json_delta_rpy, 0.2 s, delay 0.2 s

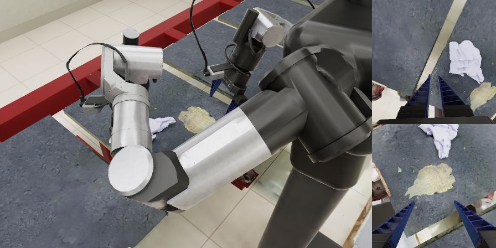R 320 -37 53, 20 42 -89, 90 -43 0, 103. L 385 301 103, 20 11 -97, 45 -89 0, 23. Camera -90 595 745, 45 -52 -73, -75 -66 0

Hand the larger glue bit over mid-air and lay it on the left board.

{"right": {"position": {"x": 0.2, "y": 25.0, "z": -1.3}, "rotation": {"roll": 1.6, "pitch": -0.9, "yaw": -2.9}, "grip": 0.67}, "left": {"grip": 0.21}}
